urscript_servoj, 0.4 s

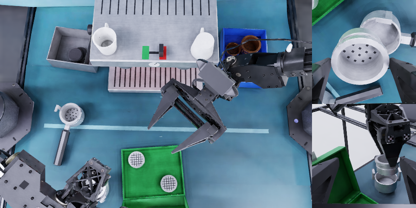R joints -11 6 36 -67 -65 45, -84 -11 240, -70 71 -2, 71 70 -2, 63. L joints -37 6 16 10 70 -9, -187 151 124, 14 -8 -99, -84 52 -17, 60. Camera -173 -2 801, 27 1 -96, 2 -100 -1
servoj([-0.1979, 0.1003, 0.6286, -1.1640, -1.1415, 0.7822]) # right
rq_move(18) # right
servoj([-0.6406, 0.1095, 0.2745, 0.1806, 1.2174, -0.1523]) # left
rq_move(29) # left

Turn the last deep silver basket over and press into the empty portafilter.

rq_move(19) # right
servoj([-0.5850, 0.0945, 0.3228, 0.0014, 1.1533, 0.0670]) # left
rq_move(69) # left
